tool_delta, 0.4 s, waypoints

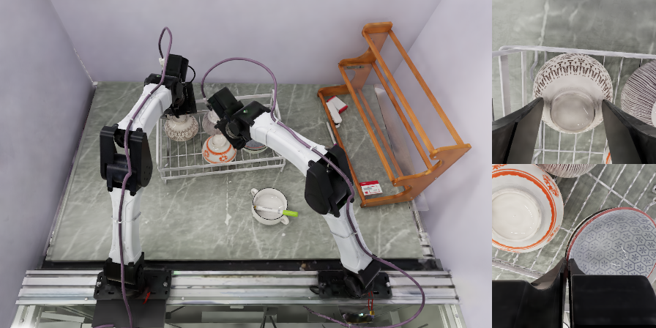R 12 841 595, -10 85 52, 76 -27 59, 4. L -190 855 707, -10 84 53, 98 -1 20, 67. Camera 967, 3 85 52, 100 -4 0

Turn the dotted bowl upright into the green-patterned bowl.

R500503497500499501496 L500500500501500500499
